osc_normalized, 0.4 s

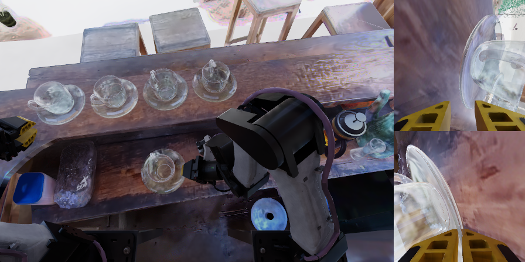R 202 33 54, 7 81 -58, -6 -58 -81, 2. L 296 451 183, 74 -34 -58, 53 -24 82, 20. Camera 57 -1 708, 40 -1 -92, 0 -100 1

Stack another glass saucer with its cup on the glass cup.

[-0.002, -0.003, -0.099, 0.001, 0.117, 0.013, 1.00, 0.068, -0.037, -0.058, 0.001, 0.007, -0.002, 0.58]
